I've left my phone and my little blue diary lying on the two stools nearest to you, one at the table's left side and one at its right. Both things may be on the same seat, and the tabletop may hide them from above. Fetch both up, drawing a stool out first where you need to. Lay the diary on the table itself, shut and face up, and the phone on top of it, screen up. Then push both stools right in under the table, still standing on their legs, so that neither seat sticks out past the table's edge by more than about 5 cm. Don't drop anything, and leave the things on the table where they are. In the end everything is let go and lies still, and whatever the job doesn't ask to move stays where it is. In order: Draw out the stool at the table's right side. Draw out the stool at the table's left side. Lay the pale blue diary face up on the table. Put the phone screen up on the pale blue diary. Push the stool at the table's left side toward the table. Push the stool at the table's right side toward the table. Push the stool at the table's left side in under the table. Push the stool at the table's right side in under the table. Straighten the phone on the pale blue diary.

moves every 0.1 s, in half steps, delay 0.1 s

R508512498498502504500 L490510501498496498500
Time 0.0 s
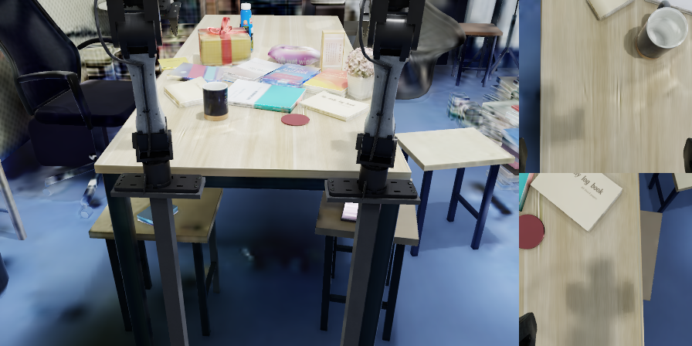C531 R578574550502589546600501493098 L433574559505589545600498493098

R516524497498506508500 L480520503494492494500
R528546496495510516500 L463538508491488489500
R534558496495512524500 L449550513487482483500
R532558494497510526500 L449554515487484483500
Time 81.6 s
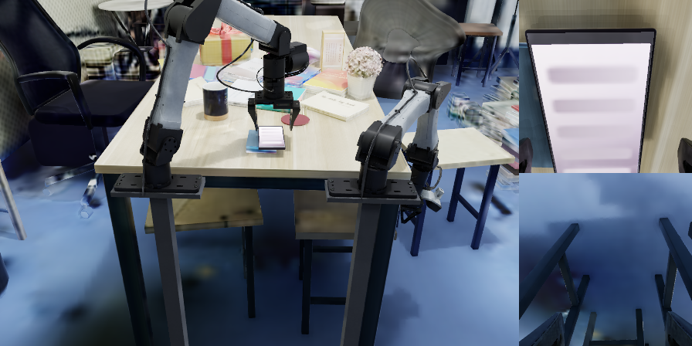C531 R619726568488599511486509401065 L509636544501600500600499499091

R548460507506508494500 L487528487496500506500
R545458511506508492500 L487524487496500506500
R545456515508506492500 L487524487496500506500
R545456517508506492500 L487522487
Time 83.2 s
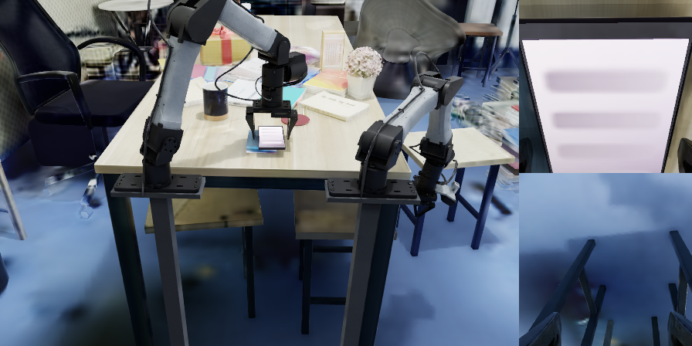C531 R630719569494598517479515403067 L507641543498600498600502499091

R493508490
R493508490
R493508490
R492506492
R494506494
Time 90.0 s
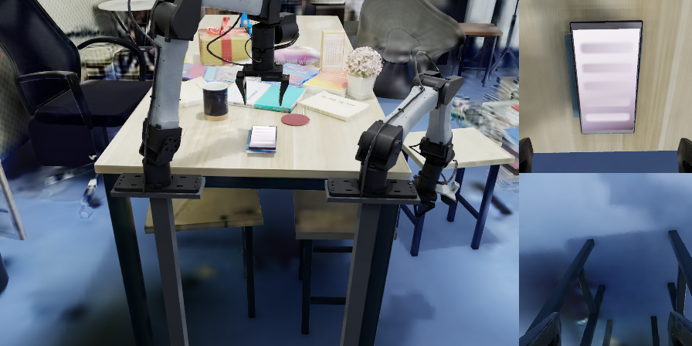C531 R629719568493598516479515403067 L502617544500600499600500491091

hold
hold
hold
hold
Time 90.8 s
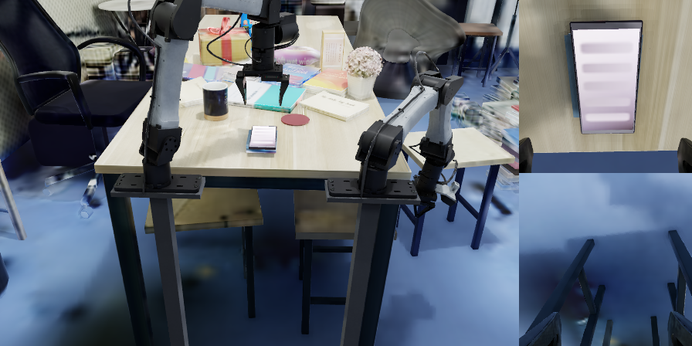C531 R629719568493598516479515403067 L502617544500600499600500491091

done
